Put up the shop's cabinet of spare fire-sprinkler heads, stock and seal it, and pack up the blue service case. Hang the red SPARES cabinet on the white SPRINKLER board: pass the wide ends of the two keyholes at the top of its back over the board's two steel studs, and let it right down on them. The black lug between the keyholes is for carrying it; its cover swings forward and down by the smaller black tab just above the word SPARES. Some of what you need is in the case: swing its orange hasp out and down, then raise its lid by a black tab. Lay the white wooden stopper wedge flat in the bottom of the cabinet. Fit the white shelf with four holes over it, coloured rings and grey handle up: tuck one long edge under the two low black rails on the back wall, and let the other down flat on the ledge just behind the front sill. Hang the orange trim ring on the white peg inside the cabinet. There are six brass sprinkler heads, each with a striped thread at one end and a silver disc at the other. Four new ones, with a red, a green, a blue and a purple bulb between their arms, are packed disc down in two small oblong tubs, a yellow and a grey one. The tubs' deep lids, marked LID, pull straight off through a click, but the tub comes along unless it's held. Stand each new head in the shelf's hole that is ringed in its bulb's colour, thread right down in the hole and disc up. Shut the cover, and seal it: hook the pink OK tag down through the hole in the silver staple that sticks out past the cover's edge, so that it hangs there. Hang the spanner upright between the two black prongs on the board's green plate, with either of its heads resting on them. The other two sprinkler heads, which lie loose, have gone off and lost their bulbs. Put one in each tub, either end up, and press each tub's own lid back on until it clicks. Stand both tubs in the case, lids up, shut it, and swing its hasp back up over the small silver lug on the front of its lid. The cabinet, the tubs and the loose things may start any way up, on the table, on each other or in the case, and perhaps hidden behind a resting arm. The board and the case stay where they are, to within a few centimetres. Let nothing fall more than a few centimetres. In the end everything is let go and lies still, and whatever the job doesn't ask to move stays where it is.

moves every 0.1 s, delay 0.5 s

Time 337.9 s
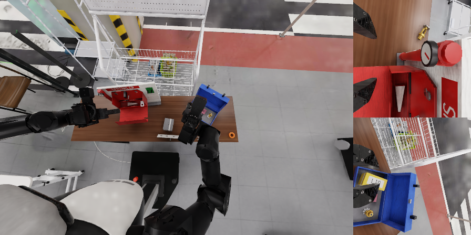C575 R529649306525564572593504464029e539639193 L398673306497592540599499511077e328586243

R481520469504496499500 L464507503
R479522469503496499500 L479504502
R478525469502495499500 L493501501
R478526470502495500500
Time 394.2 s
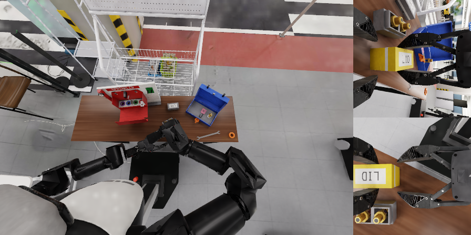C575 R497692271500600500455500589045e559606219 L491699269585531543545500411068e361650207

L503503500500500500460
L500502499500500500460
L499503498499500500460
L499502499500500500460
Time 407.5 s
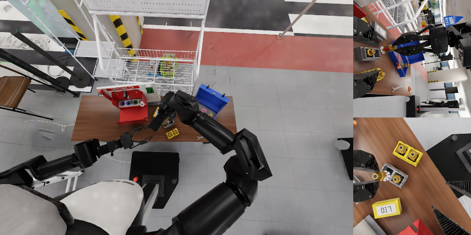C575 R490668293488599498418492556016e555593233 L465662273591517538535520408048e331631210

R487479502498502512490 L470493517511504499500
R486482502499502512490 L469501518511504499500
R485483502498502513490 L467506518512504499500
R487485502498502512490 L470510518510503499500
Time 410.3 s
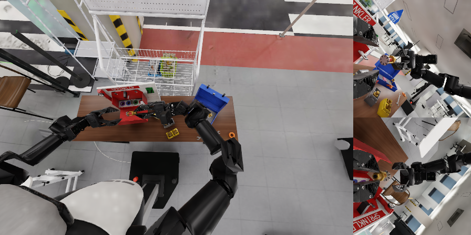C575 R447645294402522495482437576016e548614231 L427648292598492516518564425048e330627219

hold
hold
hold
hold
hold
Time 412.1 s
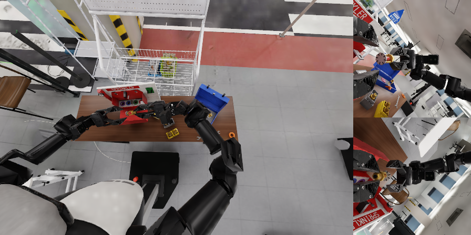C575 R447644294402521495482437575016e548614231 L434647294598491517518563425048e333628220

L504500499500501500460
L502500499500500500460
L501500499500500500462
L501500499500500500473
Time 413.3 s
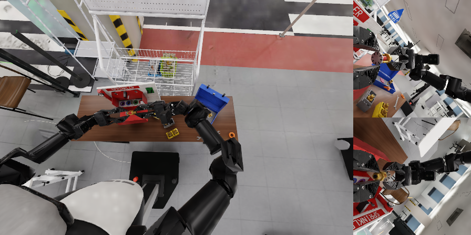C575 R447644295402521495482437575016e548613231 L438647294598492517518563425028e334629221

R500500500500500500513
R501501500500501500506
hold
hold
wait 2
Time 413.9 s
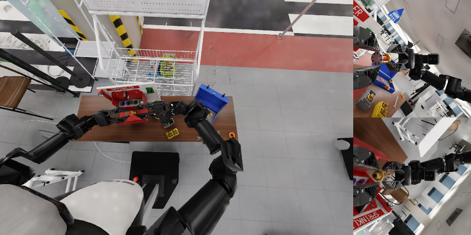C575 R446644294402521495482437575029e548614231 L438647294598492516518563424028e334629221

R513497501
R525494502
R534498503502498496500
R535502501504496492500
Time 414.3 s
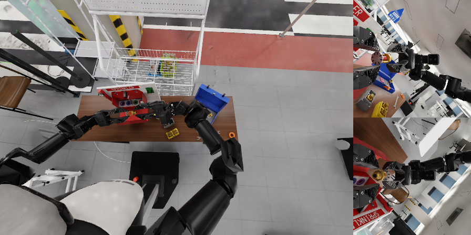C575 R446644294402521495483437575030e549613230 L438647294598492516518563424028e334629221

R525504502506495490500 L501486504502501506490
R514507501506495488500 L501472508504501512490
R506507500505495490500 L502464506505502511490
R508509499506494489500 L504474505505503512490
R510513498507492486500 L504483507506503516490
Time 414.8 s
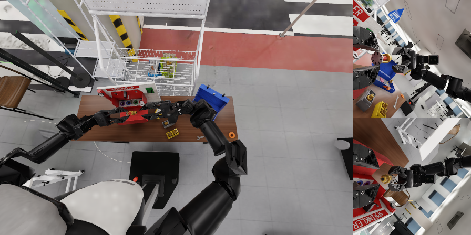C575 R459645294404527492476437573030e551611230 L438647294598492516518563424028e332627221

R510511498508492485500 L502486510507502517490
R510512499508492485500 L503488510506502517490
R511512498508492485500 L503492510506502517490
R510512498508492485500 L503492510506502517490
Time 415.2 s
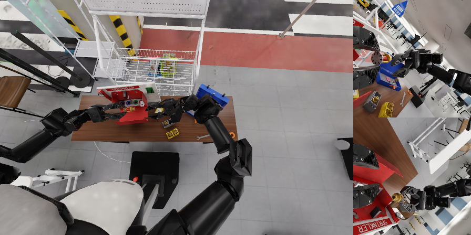C575 R463648294410542488462436567030e551607231 L438639297599507515507568427028e327620222

R510512497508492485500 L503495510506502518490
R511513498507492484500 L505495510506503517490
R511512498507492484500 L504496510506503517490
R509512498508491485500 L504497510506503517490
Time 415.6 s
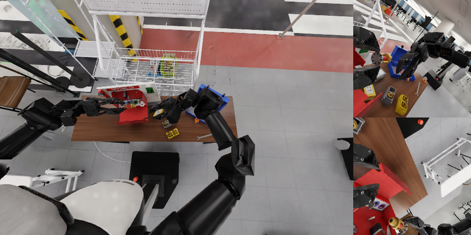C575 R468655293423562484440441554030e551604234 L438635301594531514487572432028e324612227

R509512497508491485500 L504498510505503517490
R509512497507491485500 L504499510505502517490
R509512497507491485500 L503501511506502517490
R508513497507492485500 L504502510506503517490
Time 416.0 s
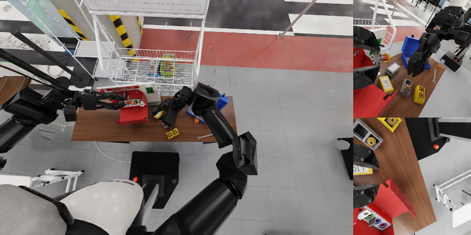C575 R474662292445582484420454539030e551600236 L438635307581556515463570439028e327607235

R508513496507492485500 L503505511505502518490
R509513496508491485500 L502506512505502518490
R509513496508491485500 L503510511505502517490
R508513496507491485500 L502514512505502517490
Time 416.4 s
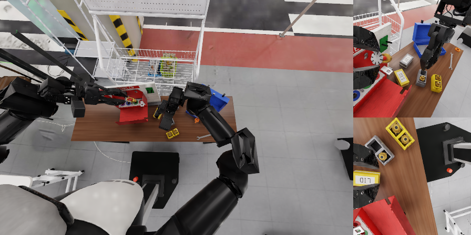C575 R480668291468594489407471524030e551599237 L439635311564574518443562446028e333602244

R503507497503494492500 L502525510504502516490
R498501498 L501530509504501514490
L500527505502501511490
L500522503501501507490
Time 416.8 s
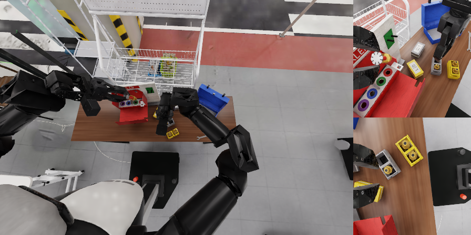C575 R484673290489599496401489512030e550598238 L439638315546586522429551452028e340599251

L500520503502500505490
L500518502501500504490
L501515500
L500512501500500502490
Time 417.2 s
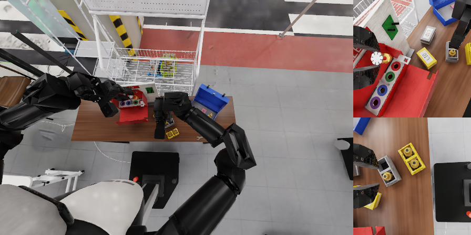C575 R486676289499600500400499505030e549599239 L440648319528592527418537456028e348597257

L501511500
L502510500501501502490
L500509501
L501509500500500502490
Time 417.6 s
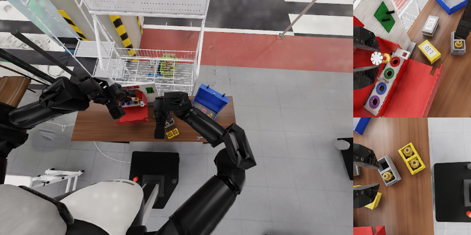C575 R486676289499600500400499505030e549599239 L440655321521593529416533457028e352598258

Re501494501 L500509501
Re501494501 L501506500
L500503500
hold
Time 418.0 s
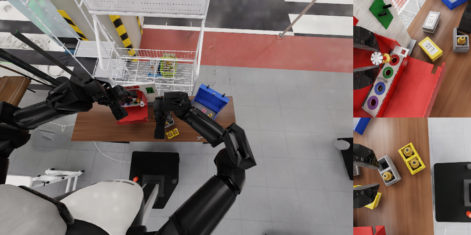C575 R486676289499600500400499505030e549598239 L440659321519594530415531458028e353599258

hold
hold
L502506501500501501490
L502510502499501502490
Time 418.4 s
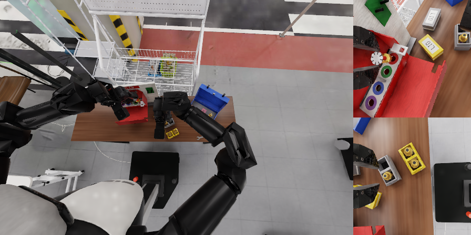C575 R486676289499600500400499505030e549598240 L440661321518594530414530458028e354600258

L501508501
L501505501
L501504501
L501506501499500501490
L502507501
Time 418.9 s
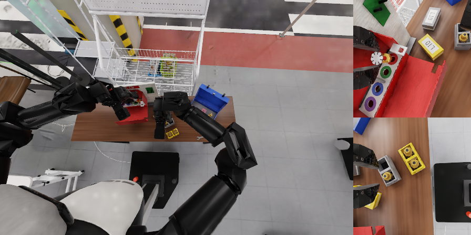C575 R486676289499600500400499505030e549597239 L440663322517594529414529458028e354600259

L503507501499500503490
L503507501498500504490
L502505502498500504490
L500503502
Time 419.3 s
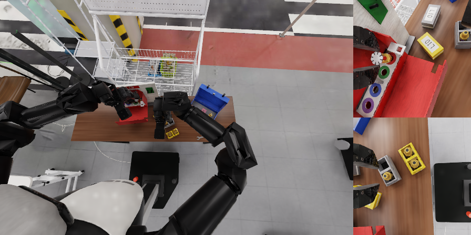C575 R486676289499600500400499505030e549597240 L441664322516594529414528458028e356600259

L499502501
hold
hold
hold
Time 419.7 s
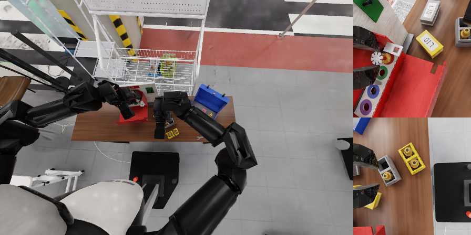C575 R486676289499600500400499505030e549597240 L442667323512596526412523458028e360600260

L500500500500500500514
L500500500500500500505
hold
hold
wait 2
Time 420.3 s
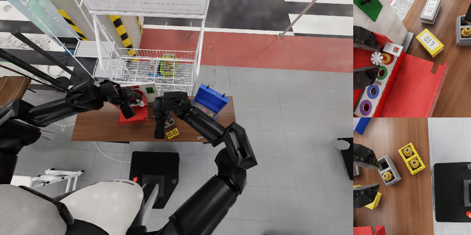C575 R486676289499600500400499505030e549597240 L442668323512596526412522457028e361600261

L497489497
L494478495
L493472495
L493472493
L496484495
L499494499
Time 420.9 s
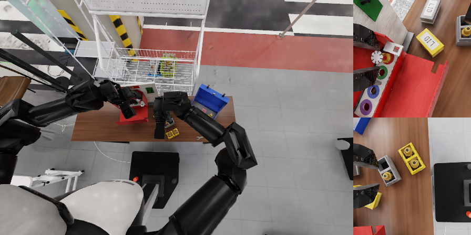C575 R486676289499600500400499505030e549597240 L442667322511596525412522457033e360599261

hold
hold
hold
hold
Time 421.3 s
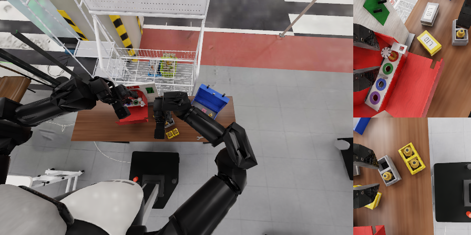C575 R486676289499600500400499505030e549597240 L439657320512596526412522457033e357596261

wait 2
R500511500501502500500
R500520500501503499500
R501523497499503499500
R499514498
R499511499
R499512500
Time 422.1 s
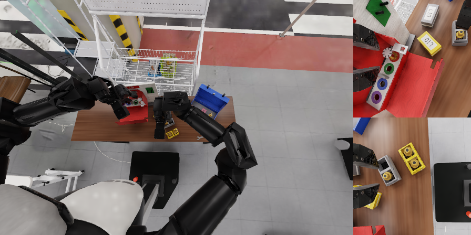C575 R486677290499600501400498506030e549598239 L439657320512596526412522457033e356596260

R499512499500501500500
R500510499
R499508498
R499508498
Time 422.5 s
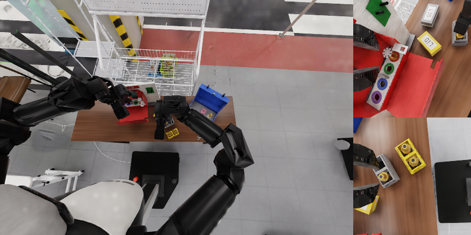C575 R486683290499600501400499509030e548600239 L439657320512596526412522457033e356596260

R499508499
R500509499
R499506499500500499470
R499503499500500499470
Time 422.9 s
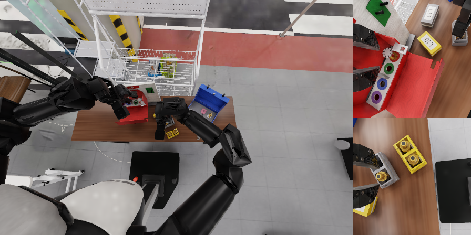C575 R486687289499600501401499510030e548602239 L439657320512596526412522457033e356596260

R499501499500499500479
R500501499499499500485
R500501499499500500485
R500501500500500500485
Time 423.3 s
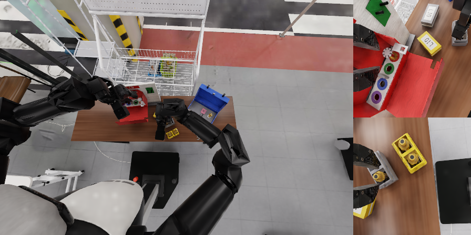C575 R486690289500600501401499511021e547602239 L439657320512596526412522457033e356596260

hold
hold
hold
hold
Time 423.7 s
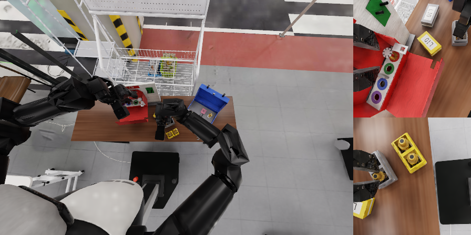C575 R486690289500600501401499510016e547603239 L439657320512596526412522457033e355596260

R500488499 L493499493498500492515
R500475499 L487497487496499484515
R500466504 L482496486495499482511
R500465505 L486496483494500482500
R495465501499503503490 L485496484494500482500
R491465498498505506490 L484496484495500482500
R486469495496507510490 L483497485495499483500
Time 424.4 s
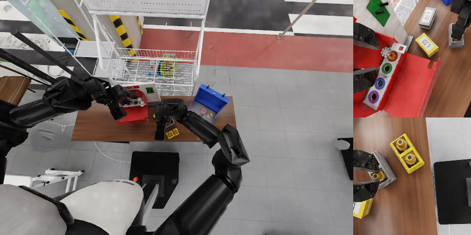C575 R486688288500600500400500510016e548602239 L437656318519595524415528457039e351597258

R481473490494509513490 L484497484494499483500
R480477489493510514490 L484497484494499482500
R480479488492510514490 L482498487495499482500
R480480488492510513490 L482498486495499483500
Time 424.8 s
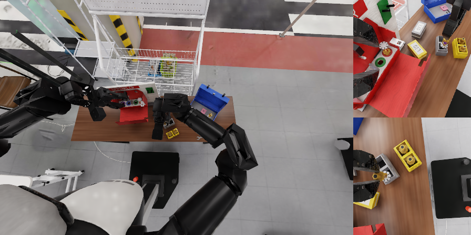C575 R484675287496600498401497513016e550598238 L431655311545588516425547453047e335599246

R479480488492510514490 L482498486494499483500
R479481488492510514490 L481498486494499483500
R481482489492510513490 L480499487494498483500
R480483490493510514490 L481499487494498482500
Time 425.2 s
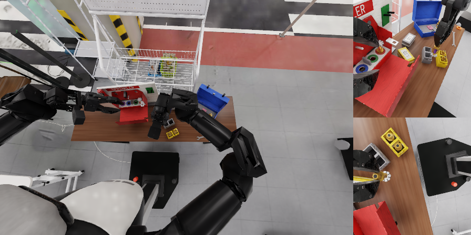C575 R475663282474596488407478529016e554596235 L424652303569572509442563448047e324600234

R480484492493510514490 L481500487493499482500
R481487494492510514490 L481501486493499483500
R480488496492510514490 L482500486494499483500
R481490497491510513490 L483500486494499483500
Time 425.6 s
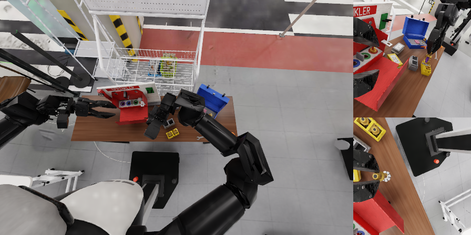C575 R466657277455588482417466544016e556596231 L418650297584554505458570443047e320601227

R481491498491509514490 L482501487494499483500
R481493501492509514490 L490503492496499490500
R481495504492510513490 L497506498
R481496505492510514490
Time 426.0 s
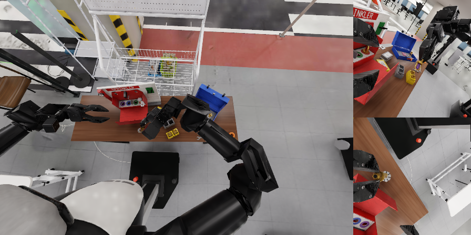C575 R457651274435574481433456560016e559597226 L411648291595530502478574436047e320605223

R480498506491510514490
R481501508491510514490
R480502509492509514490
R481503510491509514490
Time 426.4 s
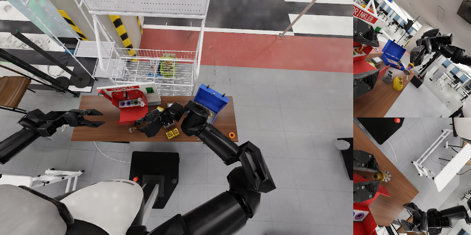C575 R449647274419556483452453574016e559600224 L405648286599512501492572432047e322611223

R480502510491510514490
R482503510492509513490
R485502507493507511490
R488501507495506509490
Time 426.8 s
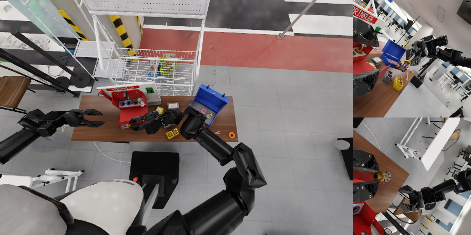C575 R440647277407536491474455585016e557606223 L405648286599512501492572432047e322611223

R493500504497503505490
R494500503497502504490
R494498505498503505490
R493498504498503505490
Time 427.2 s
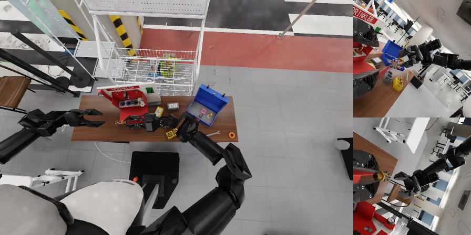C575 R433648282401517501495462592016e553614223 L405647286599512502492573432047e322611223

R494499505497503505490
R494498505497503505490
R494498505498503505490
R496497503499502503490
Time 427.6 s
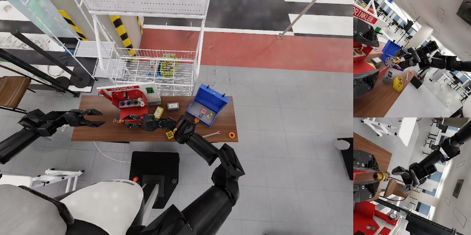C575 R429649284401508506503467594016e550619223 L406647286599512502493572432047e322611223

R498498502
R500497502
R500497502
R500497502
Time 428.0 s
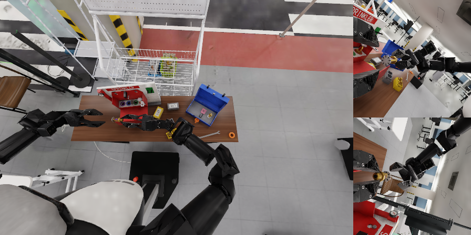C575 R427649285401502511509472595016e548622222 L406647286599512502493573432047e322611223

R500497502
R500497501
R500498501
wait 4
L509502500
L516503501
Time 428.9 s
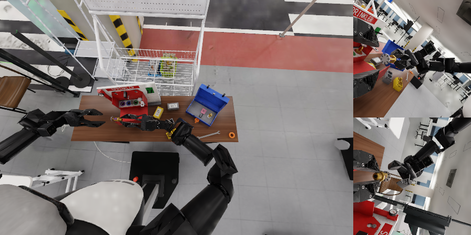C575 R426649286401501511511472596016e547622222 L406647286599512502493573432047e322611223

L518502499
L514501499
L512501499499501500500
L507501499
L506501499
L507501499
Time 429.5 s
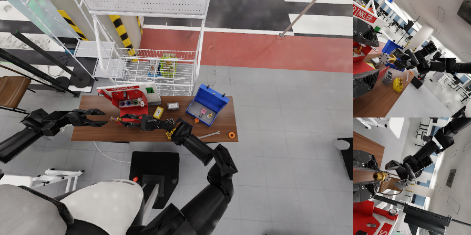C575 R426649286401501511511472595016e547622222 L410648287599512502493573432047e323612224

L508500499
L508500499
L508501499
L505500499500500500460
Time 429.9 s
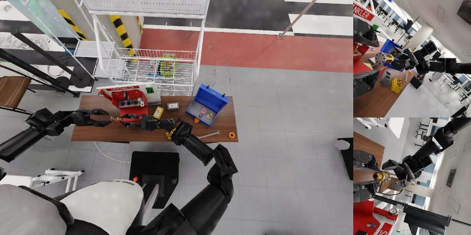C575 R426649286401501511511472595016e547622222 L413649287599512501492572431047e323613224

L501500499500500500460
L500500499500500500463
L500501500500500500475
L500501500500500500475
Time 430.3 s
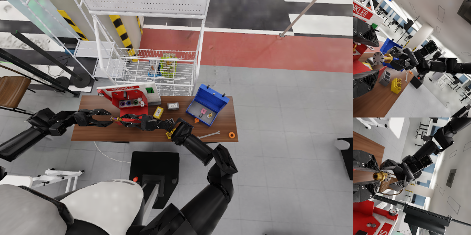C575 R426649286401501511511472595016e547622222 L417649287599512501492572431047e324613224

L499500499500500500475
L499500499
hold
hold
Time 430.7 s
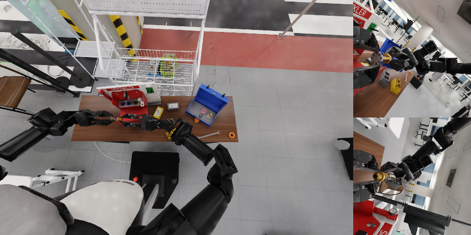C575 R426649286401501511511472595016e547622222 L417649287599512501492572431026e324613224

hold
R500500500500500500516
R500500500500500500516
R500500500500500500513
R500500500500500500506
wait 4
